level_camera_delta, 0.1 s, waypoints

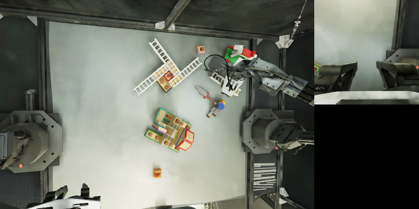R 476 686 63, 23 97 -13, -50 0 -87, 31. L -100 516 -244, 1 100 -6, -100 1 -1, 36. Camera 711, 24 97 -4, 97 -24 0

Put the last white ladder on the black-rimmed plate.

R499494500500501500469 L499501501501500500499
